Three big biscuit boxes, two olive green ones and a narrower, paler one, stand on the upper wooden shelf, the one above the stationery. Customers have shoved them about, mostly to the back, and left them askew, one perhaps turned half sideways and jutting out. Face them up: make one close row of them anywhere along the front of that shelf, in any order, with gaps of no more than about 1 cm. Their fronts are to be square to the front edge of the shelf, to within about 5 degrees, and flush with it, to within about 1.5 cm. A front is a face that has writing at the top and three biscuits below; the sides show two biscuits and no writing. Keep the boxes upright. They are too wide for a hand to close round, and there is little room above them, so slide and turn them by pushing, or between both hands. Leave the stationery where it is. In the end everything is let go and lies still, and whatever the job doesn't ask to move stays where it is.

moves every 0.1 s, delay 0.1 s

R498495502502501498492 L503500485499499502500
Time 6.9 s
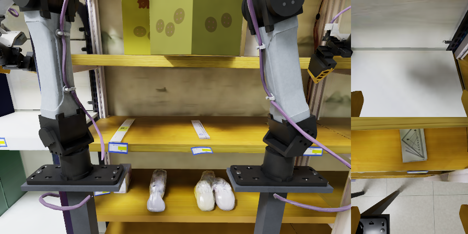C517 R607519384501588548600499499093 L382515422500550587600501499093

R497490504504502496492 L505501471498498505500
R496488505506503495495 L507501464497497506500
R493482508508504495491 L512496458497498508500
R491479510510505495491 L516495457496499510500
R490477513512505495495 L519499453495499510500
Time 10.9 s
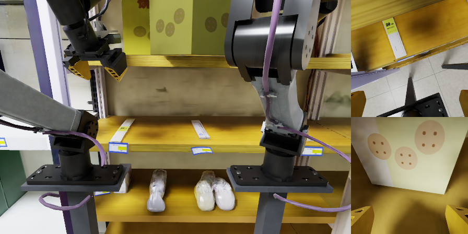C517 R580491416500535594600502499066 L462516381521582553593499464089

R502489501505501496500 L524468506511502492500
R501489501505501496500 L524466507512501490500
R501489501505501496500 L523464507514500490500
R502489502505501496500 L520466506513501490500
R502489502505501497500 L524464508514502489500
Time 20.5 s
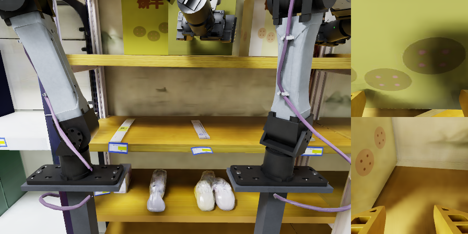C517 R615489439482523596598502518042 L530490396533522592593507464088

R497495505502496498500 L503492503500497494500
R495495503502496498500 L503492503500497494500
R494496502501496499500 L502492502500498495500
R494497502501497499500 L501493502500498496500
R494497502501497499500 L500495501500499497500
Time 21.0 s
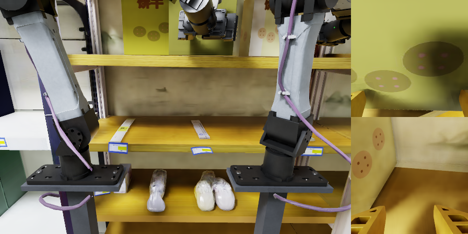C517 R615489440481523595598501519042 L531489396533521592594505466088

R494497502501497499500 L500497501
R495497502501497499500
R494497502501497499500
R495497502501497499500
R495497502501497499500
R494497502501497499500
R494497502501497500500
R495497502501497500500
R494497517501497500500 L502498511501494499500
R493497532501497500500 L503498520502489499500
R494497534 L503499522502488499500
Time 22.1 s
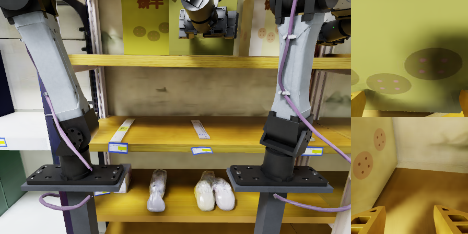C517 R614489442479523595598501521042 L532488398531520593595502468088

R501496538 L504501524502487500500
R506493540502503498500 L505502525502486501500
R507491536502503497500 L505503522501488502500
R506493539502503497500 L504504523501488504500
R507493541502504498500 L504505525500489505500
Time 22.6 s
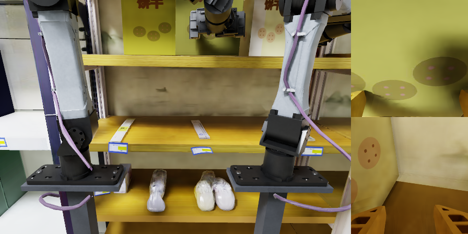C517 R611490456475524594597503526042 L537486407518517597598498482088

R507493537502504498500 L502506522500490506500
R506494524502504498500 L502508525500491507500
R507494511502504498500 L502509527499491508500
R507492506502504498500 L502509533499491508500
R505492505502503498500 L501510535499492508500
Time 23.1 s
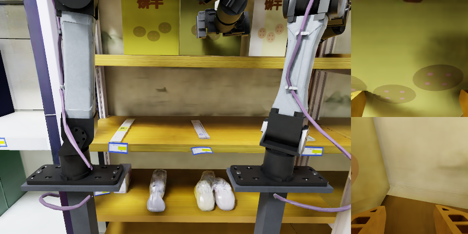C517 R612490465476524594597503525042 L541484418506515599600496494088

R505492505502503498500 L498511532499495508500
R504494505502502498500 L499510530499497508500
R504494505502502498500 L498509527500499507500
R504494505502502498500 L498508525500500507500
R504494505502502498500 L495510522499500507500
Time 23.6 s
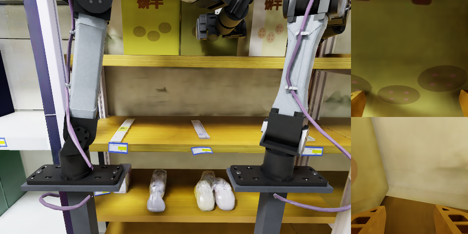C517 R612490465476524594597502524042 L541484429498513599600495502088

R504494505502502498500 L494513519499500508500
R504494505502502498500 L495516513498500509500
R503495504502502498500 L496517511497500508500
R502497503 L497519499496503508500
R500499502 L499520486496505509500
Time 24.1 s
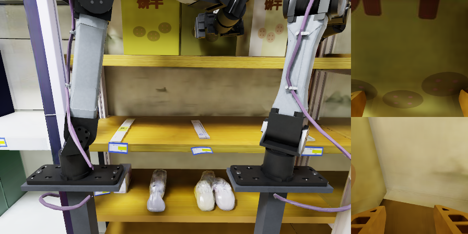C517 R613488466478523595597500523042 L540483432497512599600495503088

L488521480495507509500
L477519474495508509500
L463508475496508506491
L458501478497508503491
L464502484498508503495
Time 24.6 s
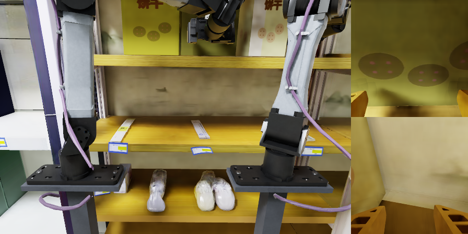C517 R613488466478523595597500522042 L532488427499514599600500501082

L466507489498508504494
L466511493497508506494
L462512495497507507500
L459509496497507506494
L459508496497507506494
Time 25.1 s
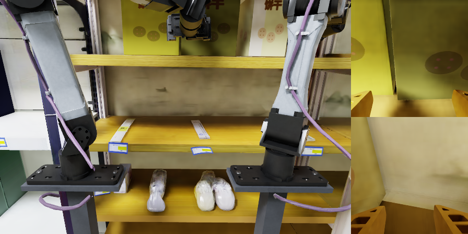C517 R613488466478522595597500522042 L515486423502513599600498499073

L460510497497507506500
L475512496497507507500
L476514496497508507495
L474515497497508508495
L464516498496508508500
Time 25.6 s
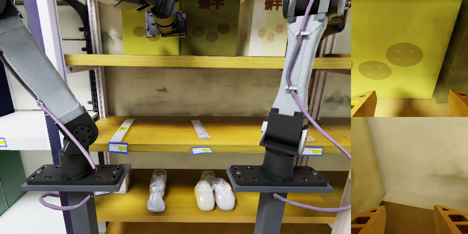C517 R613488466478522595597500522042 L499485423502513599600497499065

L475512497497508506500
L477513497497509506494
L477518497495509508494
L469521499495508509500
L480517497495509508500
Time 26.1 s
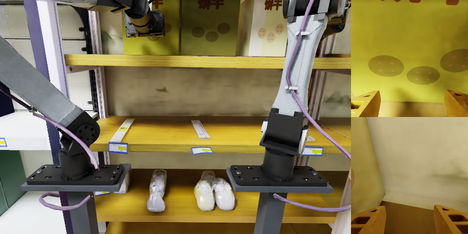C517 R613488466478522595597500522042 L483483425500511599600496501059

L481520496495510509494
L480523498493511509494
L471525499493510509500
L470522500493511508494
L475523501493514508494
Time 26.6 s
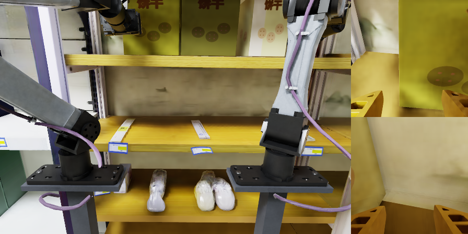C517 R613488466478522595597500522042 L465482426495510599600496505052

L483525502492515507500
L487525506492516506495
L489524510493518505495
L495522509494517504500
L499519518495517504500
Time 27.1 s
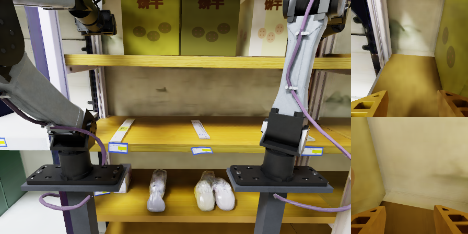C517 R613488466478522595597500522042 L446483428492512599600499508043

L502515527497517503500
L506511523499515503500
L509503527501513503500
L517494532504514503500
L516489530505512503500
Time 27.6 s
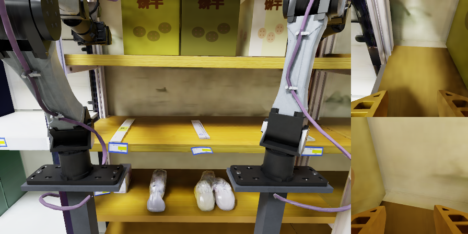C517 R613488466478522595597500522042 L441491438499520598600499501043

L514487532506511503500
L516489530505511503500
L516485530506511504500
L516487521505510504500
L515489516505509503500
